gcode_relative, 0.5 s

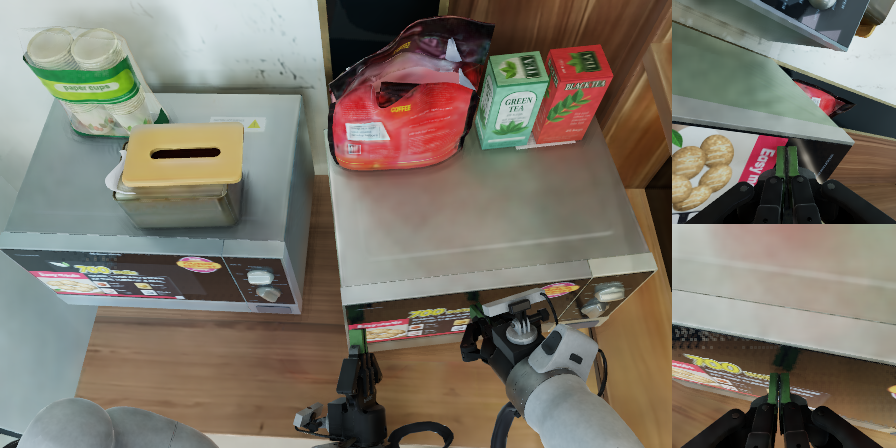R 594 185 238, 48 64 -60, 80 -60 0, 0. L 470 334 194, 74 54 39, -53 12 84, 0. Camera 236 157 1122, 37 31 -88, 55 -83 -6

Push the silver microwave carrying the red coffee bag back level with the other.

T1 G91 G1 X0.5 Y0.8 Z1.2 A-0.1 B-0.1 C0.0 S0.4
T2 G91 G1 X0.7 Y-1.1 Z-0.4 A0.0 B0.0 C0.1 S0.2
